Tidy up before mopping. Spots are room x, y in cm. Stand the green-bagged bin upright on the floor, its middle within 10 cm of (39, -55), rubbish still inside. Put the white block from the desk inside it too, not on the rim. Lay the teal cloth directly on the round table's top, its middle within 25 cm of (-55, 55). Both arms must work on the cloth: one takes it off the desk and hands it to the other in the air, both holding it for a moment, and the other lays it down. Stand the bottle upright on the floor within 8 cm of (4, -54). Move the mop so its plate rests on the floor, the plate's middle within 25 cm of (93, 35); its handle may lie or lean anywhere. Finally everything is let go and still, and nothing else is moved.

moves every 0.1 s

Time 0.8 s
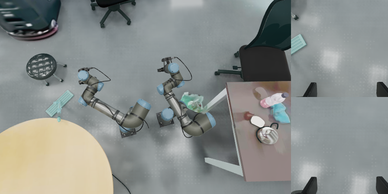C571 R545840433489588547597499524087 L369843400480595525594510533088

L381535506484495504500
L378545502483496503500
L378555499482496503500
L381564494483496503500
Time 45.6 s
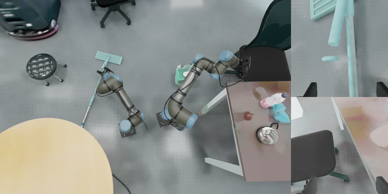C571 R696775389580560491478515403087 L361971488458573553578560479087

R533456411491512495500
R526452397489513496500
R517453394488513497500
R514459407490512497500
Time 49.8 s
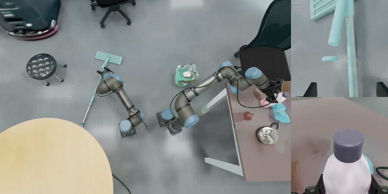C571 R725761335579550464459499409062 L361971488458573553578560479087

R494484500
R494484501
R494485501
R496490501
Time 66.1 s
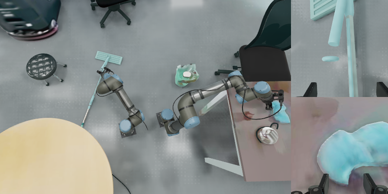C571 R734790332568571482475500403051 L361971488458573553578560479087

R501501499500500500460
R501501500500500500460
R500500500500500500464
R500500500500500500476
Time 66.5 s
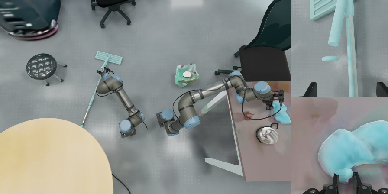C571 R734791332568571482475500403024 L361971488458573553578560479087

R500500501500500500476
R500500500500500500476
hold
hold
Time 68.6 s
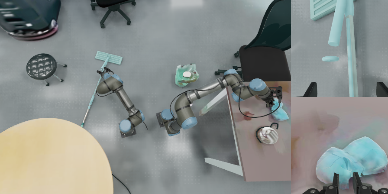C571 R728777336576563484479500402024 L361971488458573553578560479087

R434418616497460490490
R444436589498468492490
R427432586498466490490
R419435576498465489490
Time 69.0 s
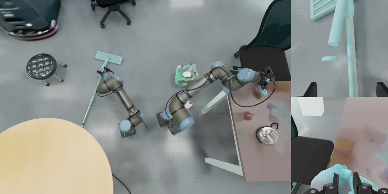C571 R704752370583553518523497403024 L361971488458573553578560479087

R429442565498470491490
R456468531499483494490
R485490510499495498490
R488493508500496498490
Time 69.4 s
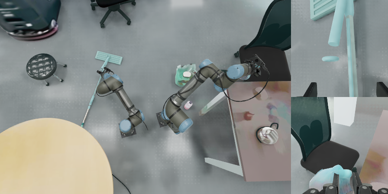C571 R687739383581547536544493410024 L361971488458573553578560479087

hold
hold
hold
hold
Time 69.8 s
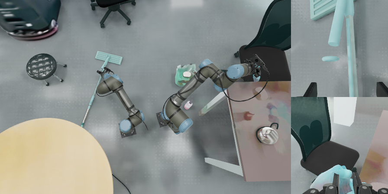C571 R687739383581547536544493410024 L361971488458573553578560479087

R498504510498497501490
R492515536495489502490
R479531575490476504490
R461548611486464506490
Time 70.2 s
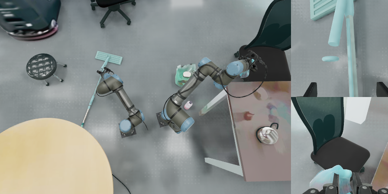C571 R684743394575551543555490417024 L361971488458573553578560479087

R436562637483453506490
R452543593489468504490
R431548597488462503490
R401558607486453504490
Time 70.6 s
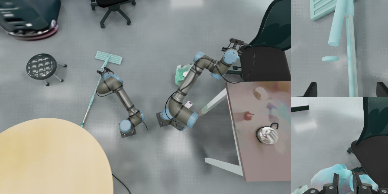C571 R657764438540565564591482462024 L361971488458573553578560479087

R410551594488458503490
R394551581490457503490
R367557576490450503490
R380549565491456503490
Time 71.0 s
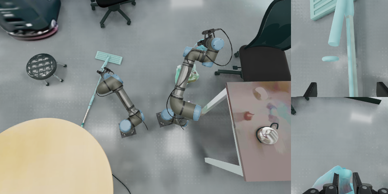C571 R619782466502574567597483516024 L361971488458573553578560479087

R378545545492458504490
R363546532493454505490
R379539527494460504490
R389533509496464504490
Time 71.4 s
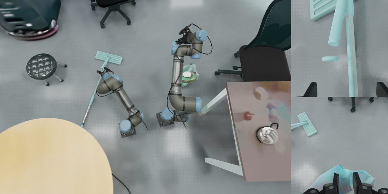C571 R569799479463579549572492568024 L361971488458573553578560479087

R390531499496465505490
R365537492496456507490
R401526487497468506490
R439517489498480504490
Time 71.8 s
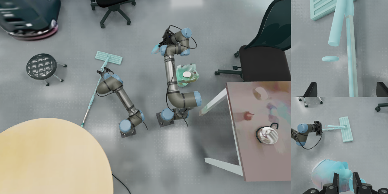C571 R532808475442577526539498592024 L361971488458573553578560479087

R473508494499492501490
R493503499
hold
hold
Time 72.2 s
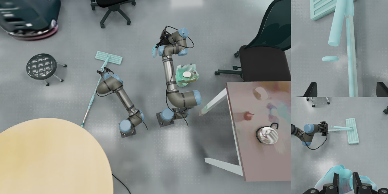C571 R526810473440577521532500595024 L361971488458573553578560479087

hold
hold
hold
hold
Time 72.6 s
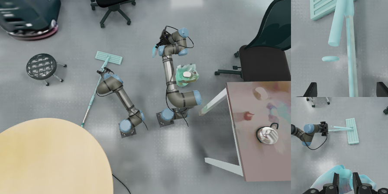C571 R526810473440577521532500595024 L361971488458573553578560479087

hold
hold
hold
hold
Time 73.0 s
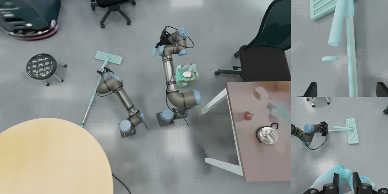C571 R526810474440577521532500595024 L361971488458573553578560479087

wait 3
L503495502501500500500
L514479506504501497500
L530456510508502493500
L548432513512504488500
L564416511514505484500
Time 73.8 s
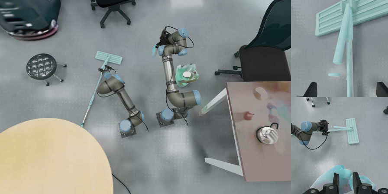C571 R526810474440577521532500595024 L370959492464572560581555482087

L578404506515506481500
L590397498515507478500
L598395488515508477500
L602398477513508476500
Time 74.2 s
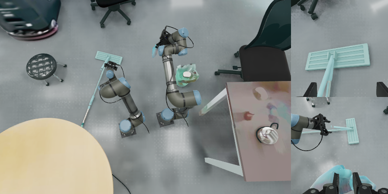C571 R526810474440577521532500595024 L406918492491563577593533484087

L602406466511509476500
L598416459509509477500
L588428456508509479500
L575443459506507483500
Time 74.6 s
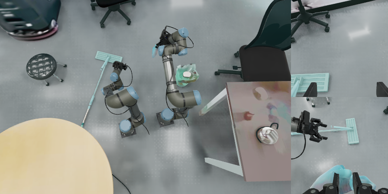C571 R526810474440577521532500595024 L441888479516552584597509476087

L557459466504506487500
L536476478502504492500
L515489490501502496500
L504497497
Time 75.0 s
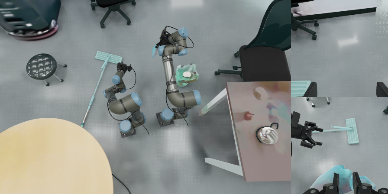C571 R526810474440577521532500595024 L453880472525547585596500472087

hold
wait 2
L534465499505505498500
L610387483517518492500
L602395484516517493500
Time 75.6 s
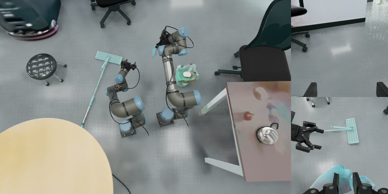C571 R526810474440577521532500595024 L474859470537536586592500461087

L632365452519524489500
L573426466510514494500
L589408450512518493500
L531468479504507497500
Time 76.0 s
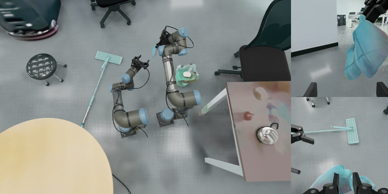C571 R526810474440577521532500595024 L505827457556519580582500443087

L525474484503505498500
hold
hold
hold
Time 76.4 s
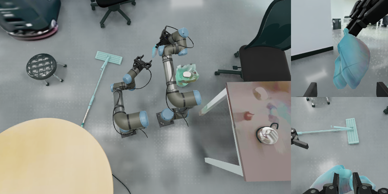C571 R526810474440577521532500595023 L509824455558518579581500441087

hold
L516502515
L549507541
L566511549
L546509531
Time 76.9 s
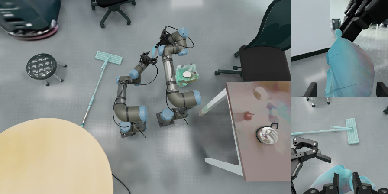C571 R526810474440577521532500595023 L524826468558518579581500441087

L515505509
L499500500
L499500500
hold
L500500500500500500460
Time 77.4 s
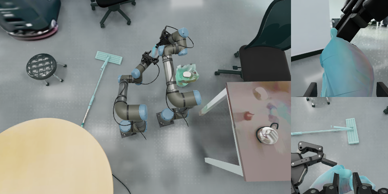C571 R526810474440577521532500595023 L526827469558518579581500441087

L500500500500500500460
L500500500500500500460
L500500500500500500460
L500500500500500500460
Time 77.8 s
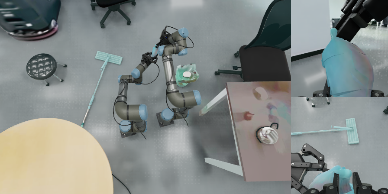C571 R526810474440577521532500595023 L526827469558518579581500441039

L500500500500500500460
L500500500500500500468
L500500500500500500476
L500500500500500500476
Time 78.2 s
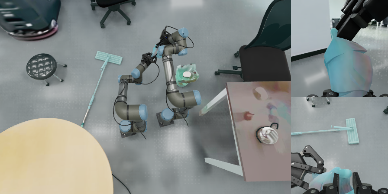C571 R526810474440577521532500595023 L526827469558518579581500441025

L500500500500500500476
hold
hold
hold
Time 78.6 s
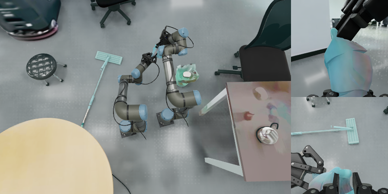C571 R526810474440577521532500595023 L526827469558518579581500441021

hold
L500500500500500500483
L501500500500500500486
L501500500500500500486
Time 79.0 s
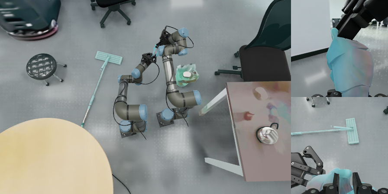C571 R526810474440577521532500595023 L526827469558518580581500441014

L500500500500500500486
hold
R500500500500500501526
R500500500500500501526
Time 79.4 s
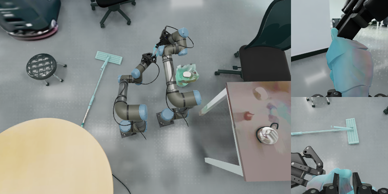C571 R525810474439577521532500595027 L526827469558518580581500441014

R500500500500500500526
R501502499500500499518
R501501499500500500506
hold
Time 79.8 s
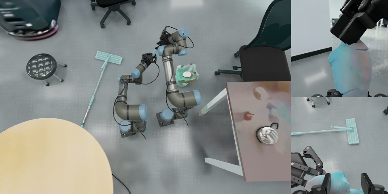C571 R525810474439577521532500595049 L526827469558518579581500441014

hold
hold
hold
hold
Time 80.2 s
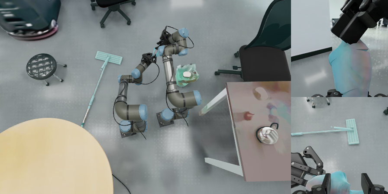C571 R526810473439577521532500595049 L526827469558518580581500441014

hold
hold
R501494500500500500538
R503488499500500500538
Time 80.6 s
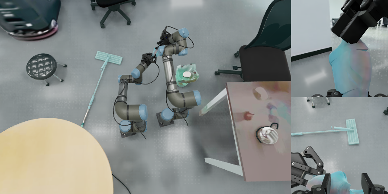C571 R526809473439577521532499595056 L526827469558518580581500441014

R504484499500500500537
R504485499499500500525
R503485500499500500513
R504484499
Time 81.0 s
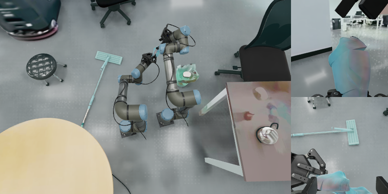C571 R527803473439577520532500595087 L526827469558518580581500441014

R504484499
R504485499
R502491501
R501497501
